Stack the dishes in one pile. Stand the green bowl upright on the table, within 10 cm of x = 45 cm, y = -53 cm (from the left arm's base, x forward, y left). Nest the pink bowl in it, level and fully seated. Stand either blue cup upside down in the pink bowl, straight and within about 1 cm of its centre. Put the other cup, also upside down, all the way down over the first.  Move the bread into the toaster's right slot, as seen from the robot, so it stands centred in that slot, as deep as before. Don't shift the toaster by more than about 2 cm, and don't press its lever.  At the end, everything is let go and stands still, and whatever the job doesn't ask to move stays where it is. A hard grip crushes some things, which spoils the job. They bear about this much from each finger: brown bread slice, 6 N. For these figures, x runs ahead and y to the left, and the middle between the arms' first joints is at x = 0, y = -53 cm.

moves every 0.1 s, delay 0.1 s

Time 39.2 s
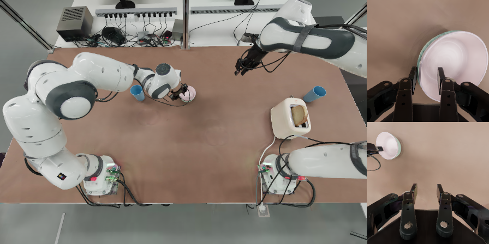C570 R577664382474596492593527526037e630564278 L496719380523596517577472557029e409588308

R551508496500501496500 L488465490488499501500
R554508493501501496500 L487466491486499499500
R555506490501500495500 L488470490484499498500
R556504488502500495500 L488473489483499497500
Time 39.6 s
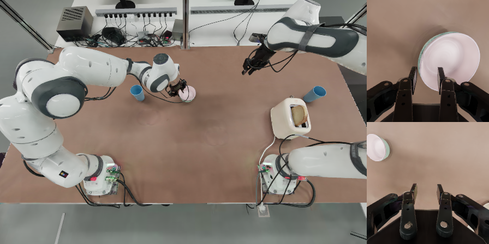C570 R589667385476597493594525522037e632564278 L493710380522597508576478561029e404584307

R544501487502499496500 L492480490486499497500
R545500487502499496500 L493478490488499494500
R547500487502499495500 L493476489488498491500
R553501488501500495500 L490472489487497489500
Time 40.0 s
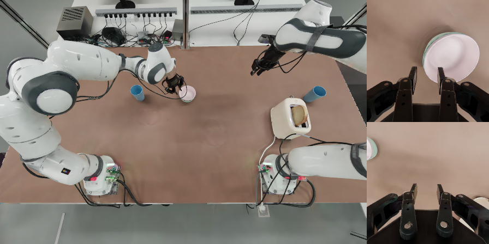C570 R602668385480598494596521520037e633563276 L490705380526597497573483566029e400583308

R544501488501499496500 L489475490490498492500
R545501487501499496500 L487474490491497491540
R546501487501499496500 L488473488492497489540
R551501487501500495500 L487471486492496487540
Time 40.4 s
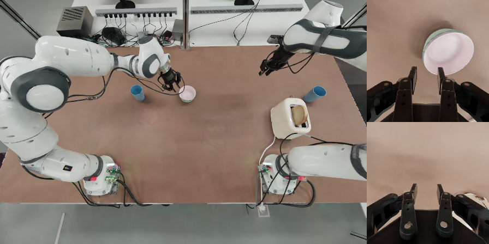C570 R614669385483598495597517518037e634563275 L488698381535593490569482571036e395581308

R542500487501499496500 L487476485494497490540
R543500487501499496500 L485477485495497489531
R545500487501499496500 L486476485496497488518
R550501487501499496500 L485475486496497486506
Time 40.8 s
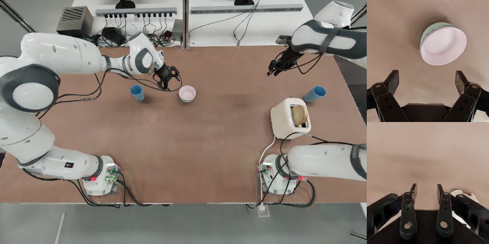C570 R627670385487599496598514516037e636563274 L485692381547587487563477575081e390579307

R541500487501499497500 L486479487497498489500
R542501487501499497500 L485479487498498489500
R543502487502499496500 L487478487498497487500
R548503488502499495500 L487476487498497485500
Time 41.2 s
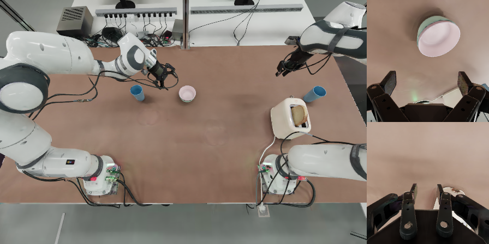C570 R639670385490599496598511514037e637563274 L482687382558580487556471577084e385576304

R539502489502499496500 L487480487498498489500
R540503489502499496500 L487480487499498489500
R543504490502499496500 L488478488500497487500
R548505491502499496500 L488476488500497485500
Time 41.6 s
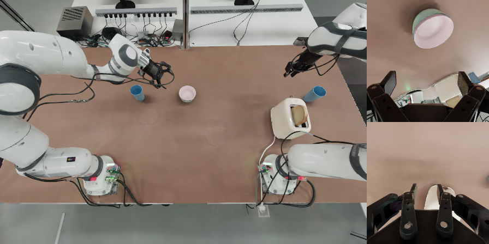C570 R651671384493600497599507512037e638563274 L479682382568572489549465580084e382574301

R539505491501499497500 L489481488500498488500
R540507492501499496500 L488480489500498488500
R542509494501499496500 L489478490501497487500
R547511495501499496500 L489476490501497485500
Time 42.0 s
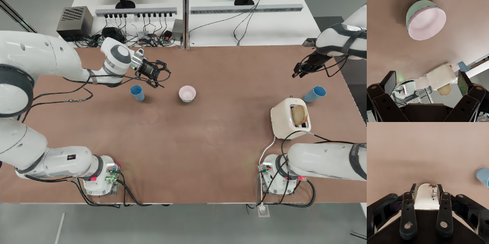C570 R663671383497600498599504510037e640563274 L476678382577563491542459581084e380572299

R539510495500499497500 L490480489501498488500
R541511496500499496500 L490480490502498488500
R543511497500499496500 L491478491502497486500
R548511499501499496500 L490476491502497484500
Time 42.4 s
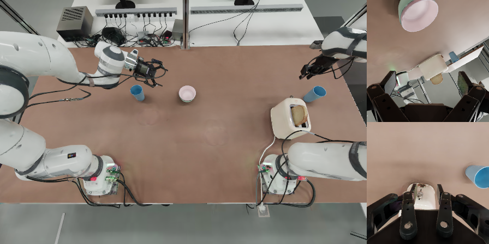C570 R675674382500600499600500508037e641563276 L474673382585553494535454582084e378571297

R540509499500499497500 L491480491502498487500
R542511500500499496500 L490480492502498487500
R543512500500499496500 L490478493503497486500
R547515501500499496500 L490476494503497484500
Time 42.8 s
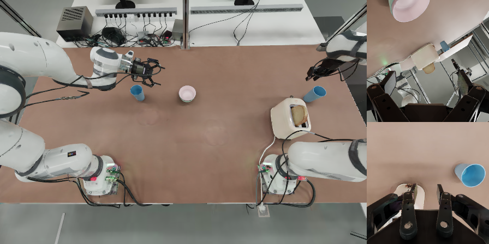C570 R686677382503600499600497505037e644564279 L471669382591541496527449582084e376570296

R540513500500499497500 L490480494503497487500
R540517500500499496500 L490479495503497487500
R541520500500499496500 L490478495503497486500
R543524500500499495500 L489475495503497484500
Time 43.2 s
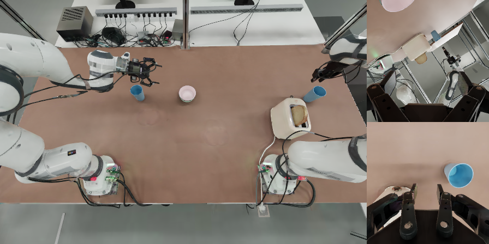C570 R698681382506600500600494503037e646565283 L469665382596529498519445581084e374570296

R536520499499498496500 L491480496502497487500
R530523499499498496500 L491481497502497487500
R524524500499498497500 L493482497503497487500
R521524500500498497500 L494483498503497488500
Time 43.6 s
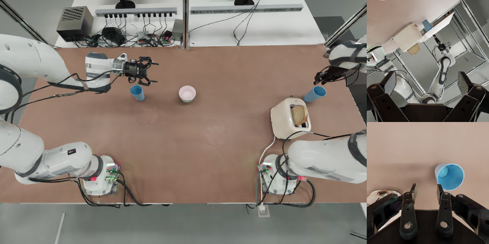C570 R707688382510600500600490501037e649567288 L466660382598517499511442581084e372571296

R519522499500499497500 L494485498502497489500
R518519498 L495487499502497490500
R514513497 L496489500502497491500
R512510497 L497491500501497492500
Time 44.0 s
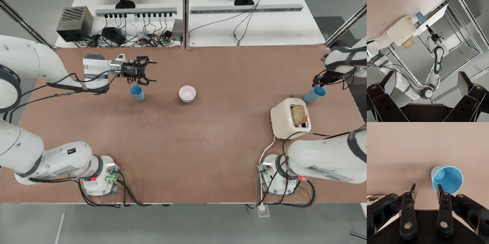C570 R710694383511599500599489501037e651569293 L465657381599510500506440580084e371571296

R510509497 L498491500501498492500
R509509498 L498491500501498492500
R509510497 L497491501501497492500
R509510497 L497491502502497493500
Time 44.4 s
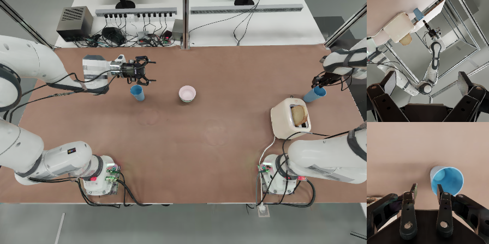C570 R711697383511599500599489500037e652570294 L464656381600506500504440580084e371571297

R509510497 L497491501502497493500
R509507497 L498492501501497494500
R508504497 L499493501501497495500
R507502497 L499494500501497495500
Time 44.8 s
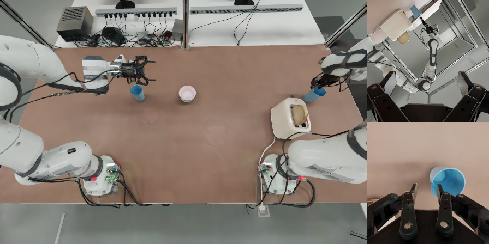C570 R712700383512599500599488500037e653571296 L464656382600504500502439579084e370571298

R507500497 L499494500501498495500
R507500497 L499494500501498495500
R506500497 L499496500501498497500
R504500498 L499497500
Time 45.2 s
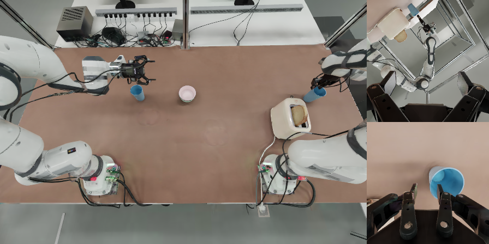C570 R713700383512599500599488501037e653571296 L464654382600501501500439579084e370571298

R502501499
hold
hold
hold
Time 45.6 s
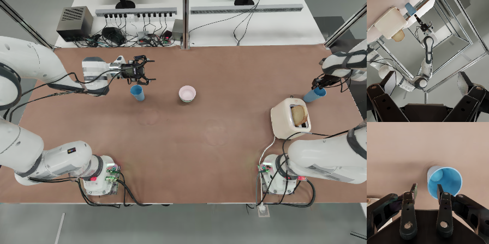C570 R714700382513599500599487502037e653571296 L463654382600500502498439579084e370571298

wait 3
R501506500
R501512500
R502518499
R502523499
R503525498
R502525498
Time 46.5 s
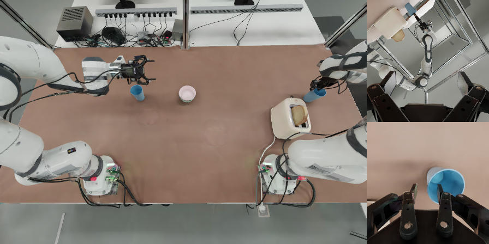C570 R714705383513599500599487503037e655572299 L463654382600500502498438579084e370571297

R502523499
R501521499
R500514499
R500507500
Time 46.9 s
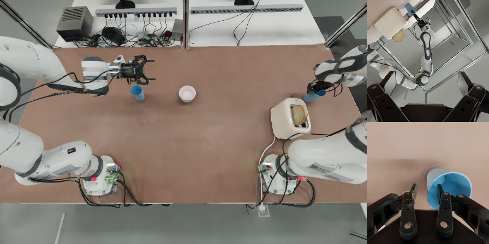C570 R715712382513599500599487503037e656575303 L463654382600500502498438579084e370571297

hold
hold
R499498500500501500464
R499498500500501500463
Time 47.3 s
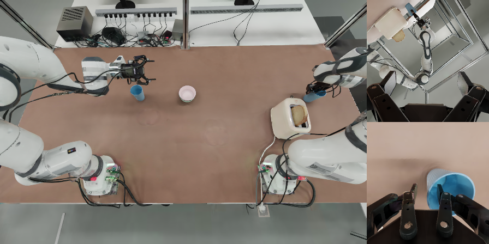C570 R716714382513599500599487503037e657576304 L463654381600500502498438579084e370571297

R499498500500501500464
R499498500500501501479
R498498500500501501495
R498499499
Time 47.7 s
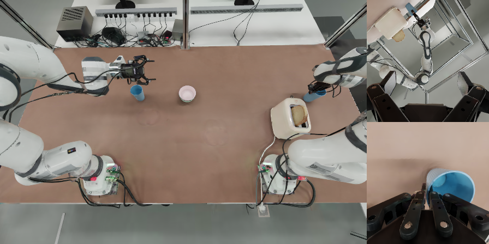C570 R716713382513599500599487503004e657576304 L463654381600500502498438579084e370571297

R498499499
R498499499
R498499499
R498499499
R498499500
hold
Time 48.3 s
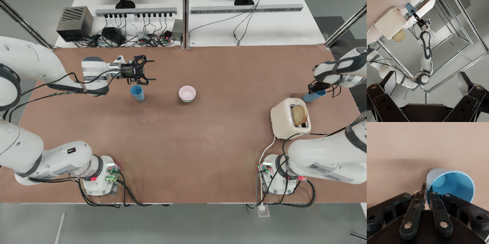C570 R716714382513599500599487502004e657576304 L463654381600500502498438579084e370571297

R499490500
R498482500
R495468500500499502497
R492457499501499504497
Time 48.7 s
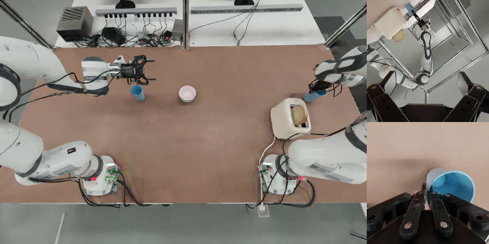C570 R716711382512599499599488502004e656575303 L463654381600500502498438579084e370571297

R490455499501499505497
R483454499501498507497
R478456499501498508497
R475458500501498510497
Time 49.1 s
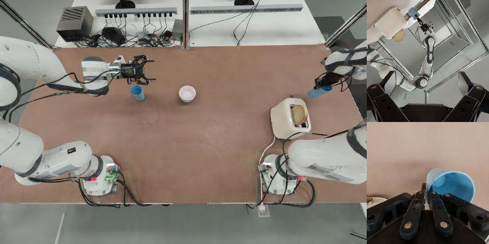C570 R713698382507600499600493501004e654571296 L463654381600500502498438579084e370571297

R482470500500498507497
R479473500500498507497
R474475500500499508497
R468472501500499509497
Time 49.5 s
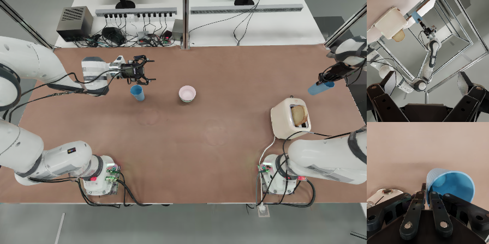C570 R705688382498600499600502501004e651568290 L463654381600500502498438579084e370571297

R476478501501499507497
R473477501501498507497
R469478500501498508497
R463477500500499509497
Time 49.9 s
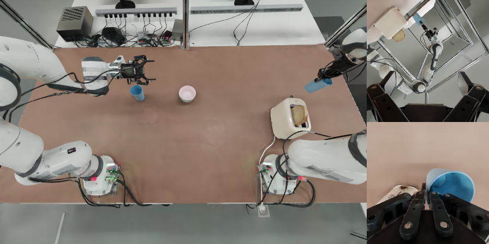C570 R696680382488599499599512501004e649566287 L463654381600500502498438579084e370571297

R472482501501499506497
R470482501501499506497
R466483501501499507497
R459481500500499509497
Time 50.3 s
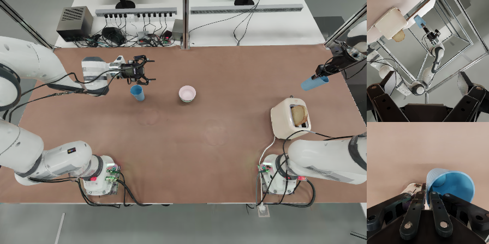C570 R686674382480598499598520502004e647565283 L463654381600500502498438579084e370571297

R469486500500499506497
R468486501500500506497
R465486501500500507497
R459485501500501508497
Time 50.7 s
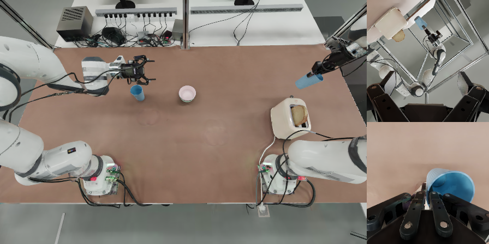C570 R675669382471596499596529503004e645564281 L463654381600500502498438579084e370571297

R469488501500501506497
R467488500500501506497
R464488500500502507497
R458487499499502508497
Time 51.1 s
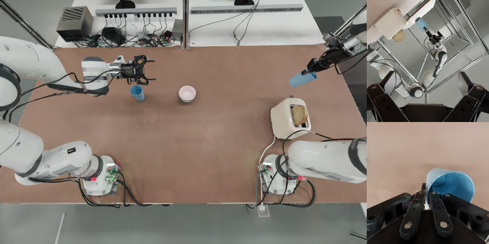C570 R664665383463593499593537504004e644564279 L463654381600500502498438579084e370571297

R467491499499503505497
R466492498499503505497
R463492498499503507497
R457492497499503508497
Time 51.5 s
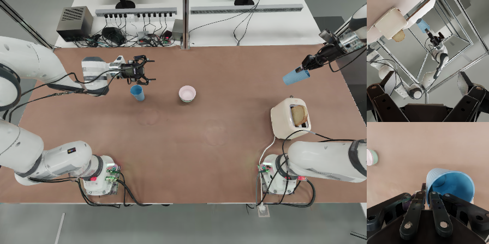C570 R653660384455589498589545505004e642564277 L463654381600500502498438579084e370571297

R467495496499503506497
R465496495499503505497
R462495495499503506497
R456494494498503508497
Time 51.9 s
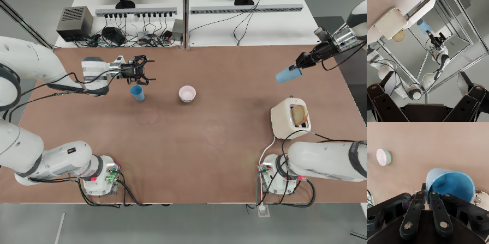C570 R642657384448585498585552505004e641563276 L463654381600500502498438579084e370571297

R466496494498503506497
R466497494498503506497
R463497495499504506497
R457496495499504508497
